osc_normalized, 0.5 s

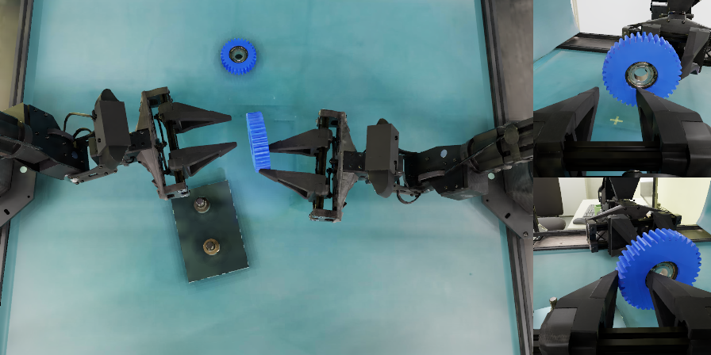R -8 -13 166, 8 100 0, 100 -8 0, 25. L 34 57 162, 22 -97 -3, -97 -22 1, 34. Camera -173 11 805, 22 -3 -98, 1 -100 3

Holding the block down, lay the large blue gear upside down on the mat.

[0.004, -0.002, -0.003, 0.000, 0.000, 0.000, 1.00, -0.003, -0.003, 0.004, 0.000, 0.000, 0.000, -0.11]
